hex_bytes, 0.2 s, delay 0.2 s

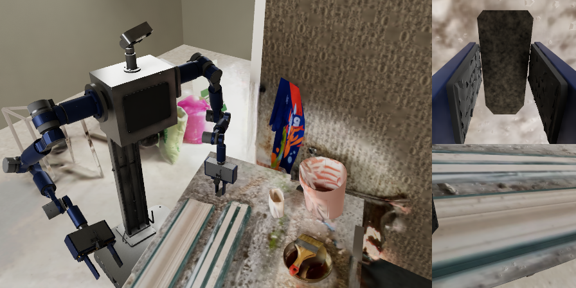R -379 1121 859, 60 42 -68, -64 -25 -72, 86. L 22 1254 1424, -1 100 -1, -89 0 47, 29. Base. Head 25 50. Camera 1290, 0 56 83, 100 0 0

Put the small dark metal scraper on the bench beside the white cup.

8008008008008008000007FE7CC7E37E280B7FCBC9800800800800800
